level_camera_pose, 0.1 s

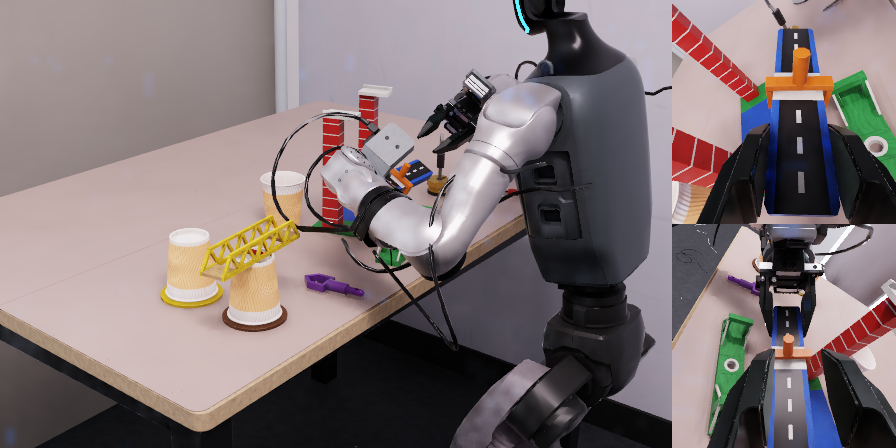R 149 415 1390, -70 28 -65, -68 -52 51, 30. L 75 469 1336, 35 39 85, 71 49 -51, 36. Camera 564, 0 37 93, 100 -1 0
R537604597430528435432448551030 L519617584535539585571549449036

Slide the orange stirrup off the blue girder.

R536605596431529433430448549029 L519616584536537586570551449024
